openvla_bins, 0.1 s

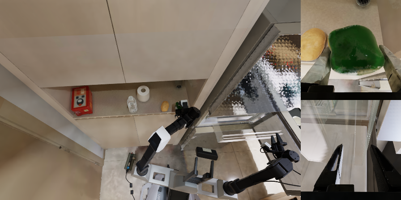R 891 256 1065, 19 -79 58, 2 -59 -81, 42. L 220 44 1065, -5 -52 85, 99 -11 -1, 73. Camera 1311, 0 -51 -86

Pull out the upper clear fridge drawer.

128 130 127 128 128 129 116 132 133 126 123 137 127 82
